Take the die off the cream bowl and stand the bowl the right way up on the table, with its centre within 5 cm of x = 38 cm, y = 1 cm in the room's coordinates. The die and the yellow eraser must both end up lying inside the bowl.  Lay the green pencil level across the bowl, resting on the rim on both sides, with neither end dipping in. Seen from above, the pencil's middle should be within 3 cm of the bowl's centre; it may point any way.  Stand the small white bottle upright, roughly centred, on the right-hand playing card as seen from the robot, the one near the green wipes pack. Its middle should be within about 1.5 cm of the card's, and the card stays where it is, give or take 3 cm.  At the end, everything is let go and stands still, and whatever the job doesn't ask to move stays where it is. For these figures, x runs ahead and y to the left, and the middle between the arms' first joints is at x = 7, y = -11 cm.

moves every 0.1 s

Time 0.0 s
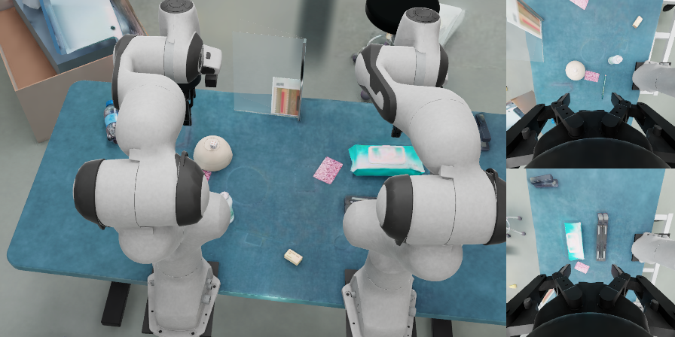C554 R589800505501600498493498400085e581714389 L461800513500600500496500400085e457714395

R493508502501500505460
R485515505501501510460
R472530509502501515460 L503512505500503500460
R462544512502500517460 L506524510500506500460
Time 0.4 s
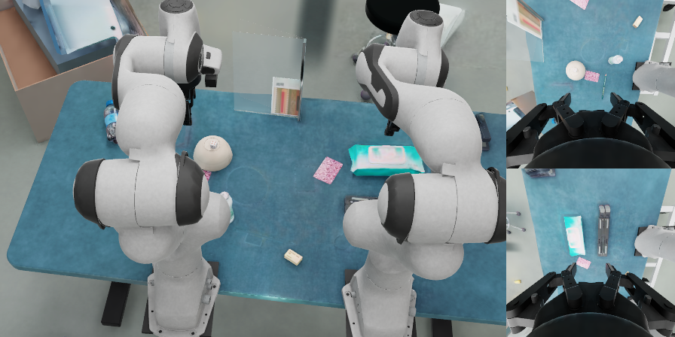C554 R584802507492600500491499400057e582713390 L462800514500600500495500400077e457713396

R453556514502499518460 L513548518500509500460
R449562515501499518460 L518569524499511500468
R447564515501499518460 L522585528498512500477
R448564516501499517468 L523592530497513500486
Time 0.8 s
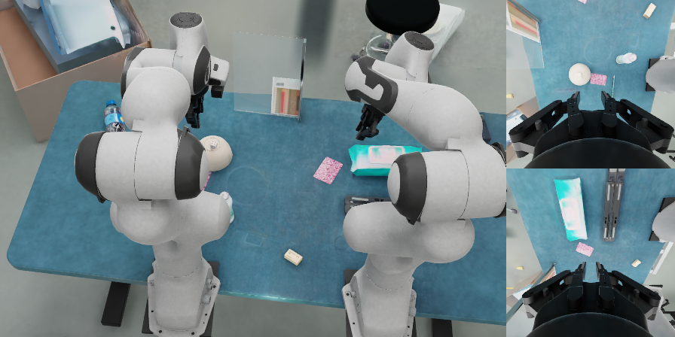C554 R569818511474596503491500400017e586710401 L466816521500600502486502401042e457709409

R451562516501499517478 L523592531497513500495
R454561516501499516488 L523591532497512500500
R463552514501500516500 L520578528497512500500
R472545512501500515500 L518565525498512500500
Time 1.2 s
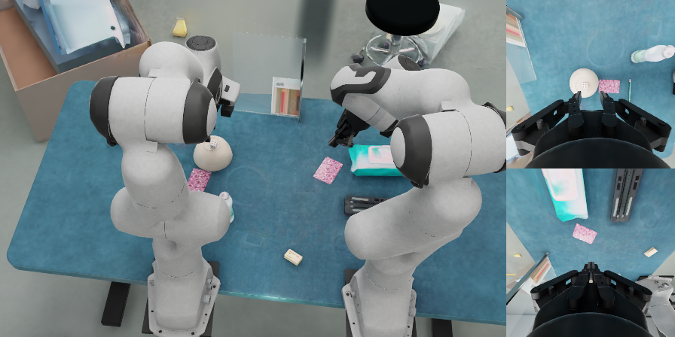C554 R554833514456590504490500400001e588706418 L471840528500600501475501403040e459706434

R485530510501500510500 L512541519498509500500
R495517509501499505500 L508522514499506500500
R499508509 L504509509500504500500
R499504507 L502502506
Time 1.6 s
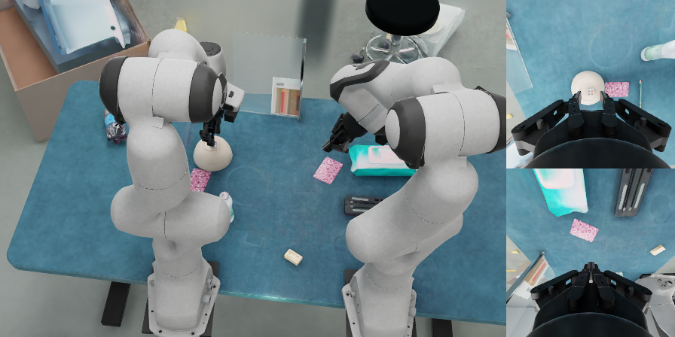C554 R552838516451587504490499401001e587706426 L473848532500600499471499404040e460707446

R499503505 L502501504
R499504503 L502502502
R500504502 L501502501
R500504502 L501503501
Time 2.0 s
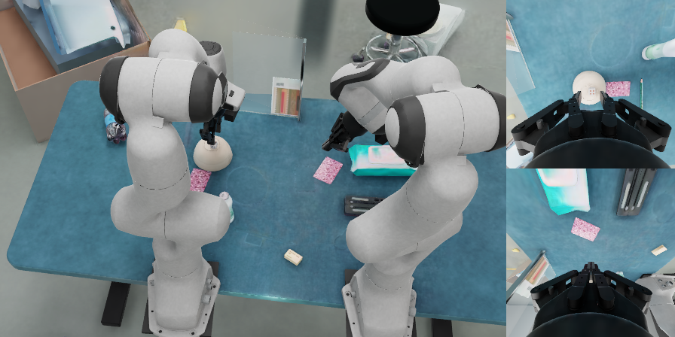C554 R551838517450586504491500400001e586706427 L474848532500600500469500405040e460708446

R500503501 L501503500
L500503500
hold
hold
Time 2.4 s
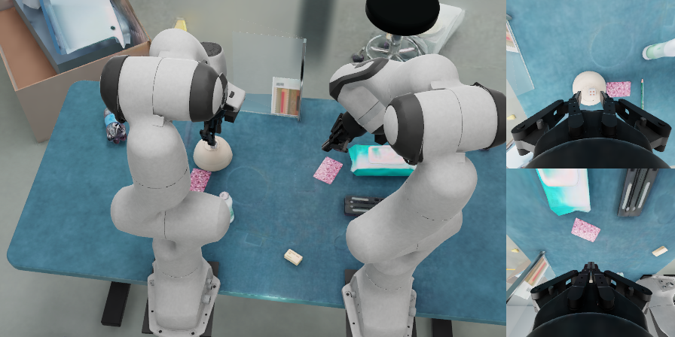C554 R551839517450587504491500400001e586706428 L474848532500600500469500405040e461708447

hold
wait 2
L495500500495499486500
L491501499490499472500
L491507498490499474500
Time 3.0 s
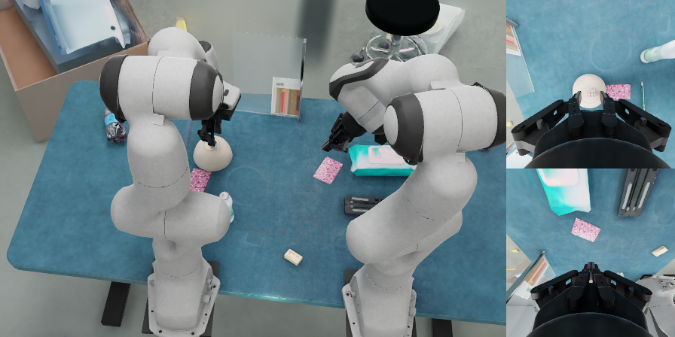C554 R551839517450587504491500400001e586706428 L473849532512599496469500405040e460708448

L493513499493499481500
L500516500496500489500
L508517498496500494500
L510512498497500496500
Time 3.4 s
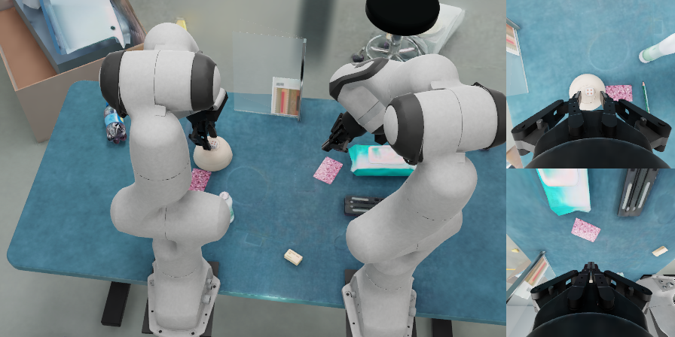C554 R551839517450587504491500400001e586706428 L471853531522597493469500405040e459709454

L509508500498500497500
L508503501
L507500501
L506500501500499497460
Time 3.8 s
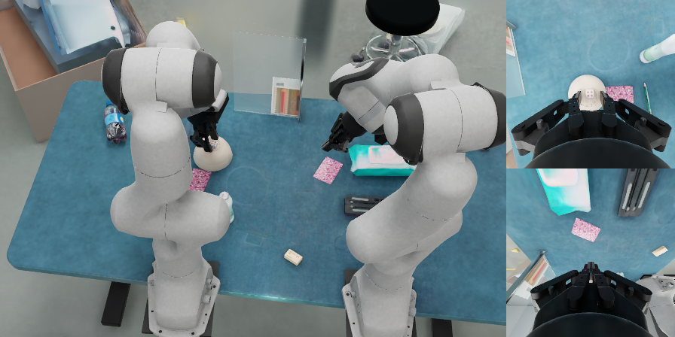C554 R551839517450587504491500400001e586706428 L472855531522597491468499405038e460710456

L506500500500499497460
L506500500500499498464
L505500500500499498473
L503500500500499499482
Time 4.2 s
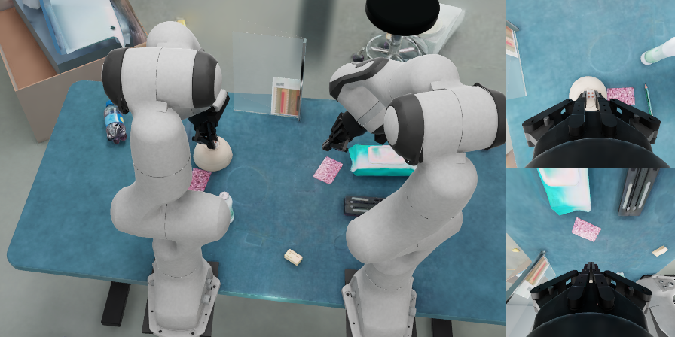C554 R551839517450587504491500400001e586706428 L473855532524597492469500405016e460710456

L502500499500499499484
L497490497500500500484
L493479495500500500484
L474480483
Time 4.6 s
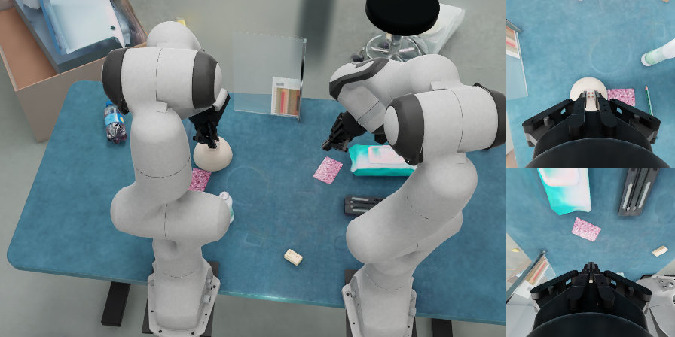C554 R551839517450587504491500400001e586706428 L473854532525597492469500405016e459710455

L456482471
L439490459
L431496450
L441507452
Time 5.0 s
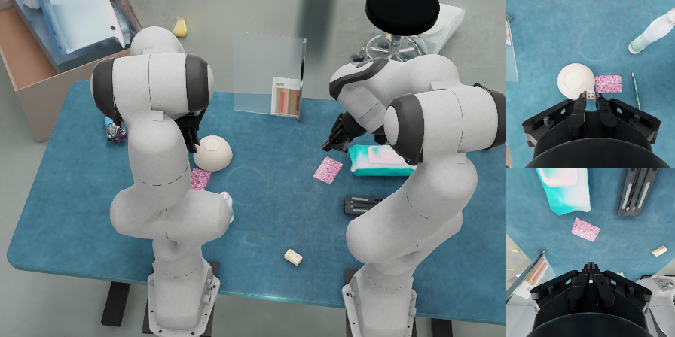C554 R551839517450587504491500400001e586706428 L457853524525597493470501404016e456708450

L454517458
L473524471
L486530483
L493530492
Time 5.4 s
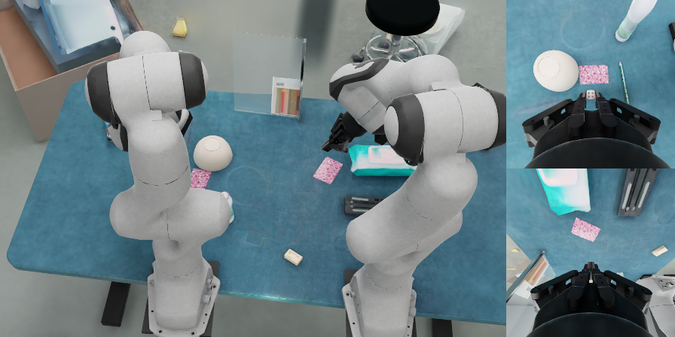C554 R551839517450587504491500400001e586706428 L449859516526596492470501405016e454709450

L495530496
L497525497
L500521499
L500514501
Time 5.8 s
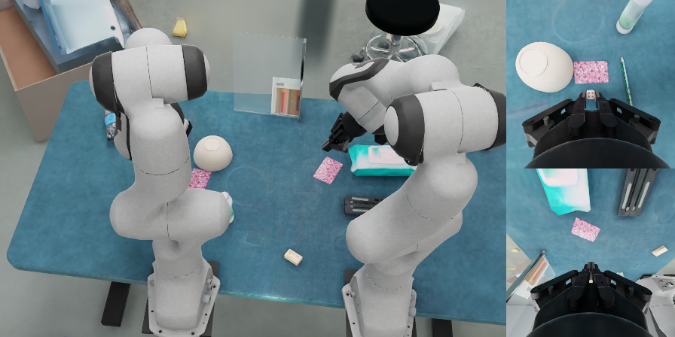C554 R551839517450587504491500400001e586706428 L449866515526596492470500405016e454711458

L500509502
L500506503500500501514
L499504503501500501514
L498489505501500501514
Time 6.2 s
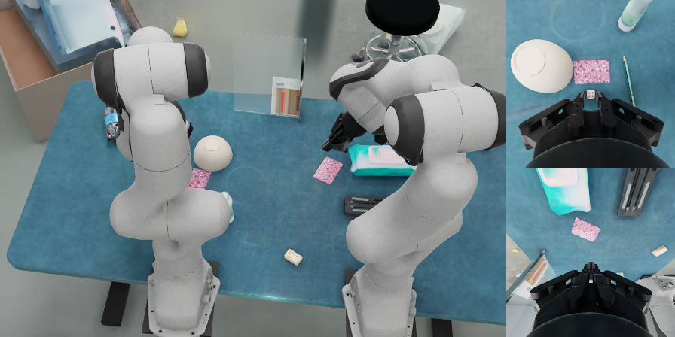C554 R551839517450587504491500400001e586706428 L449868515525596491469500405027e454711460

L496475507501500501506
L503467516500488506500
L512462522500475511500
L520465525500466514500
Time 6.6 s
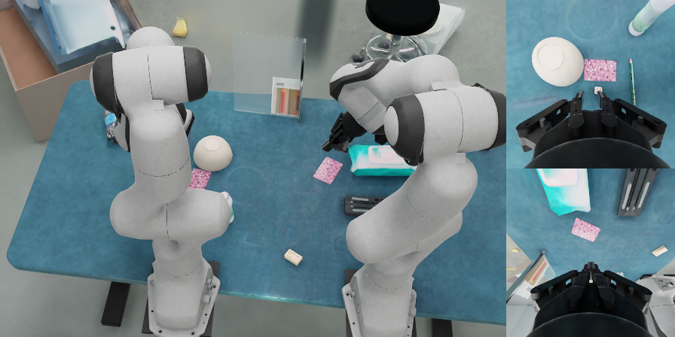C554 R551839517450587504491500400001e586706428 L449862521520598494482498402030e455710456

L525469525501463516500
L522477521501460517540
L517482517501459518540
L509488510502469513540
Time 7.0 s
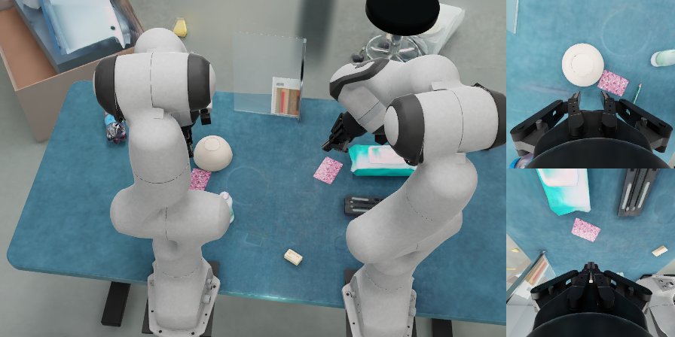C554 R551839517450587504491500400001e586706428 L456856528506600498517497402046e457709451

L503491506502480509540
L499493502502489505534
L496495500502494503526
L496495499502496502517
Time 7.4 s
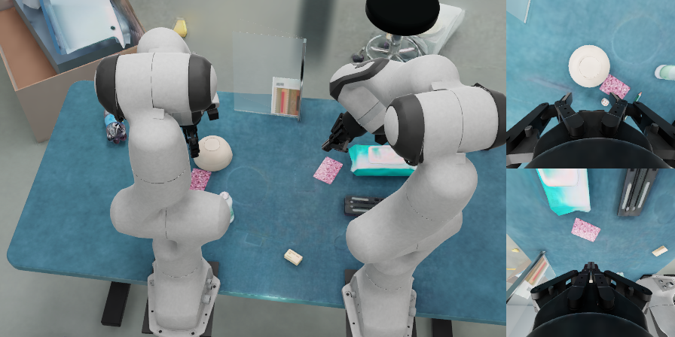C554 R551839517450587504491500400001e586706428 L457855529502600499529498404081e458709451

L496495499501497502509
L496495499501498502500
L496495498
L496496498
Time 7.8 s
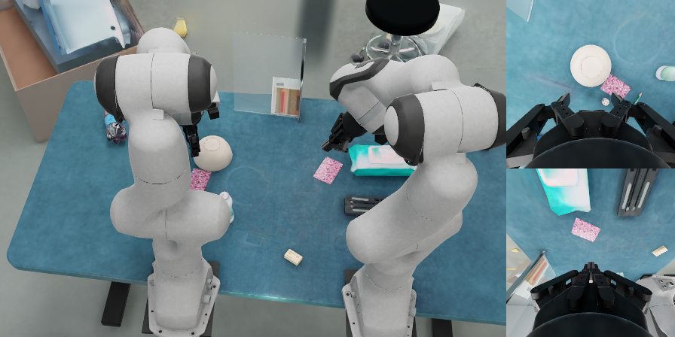C554 R551839517450587504491500400001e586706428 L457854530500600499530499405085e458708451

L497498497
L497499496
L498500496
L499501497
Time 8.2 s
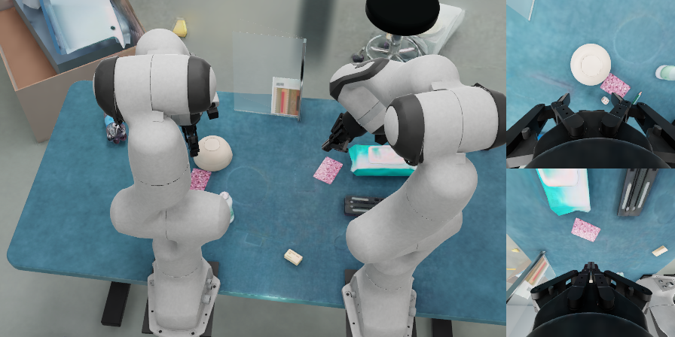C554 R551839517450587504491500400001e586706428 L456854529500600500531500405085e457708449

hold
hold
hold
hold
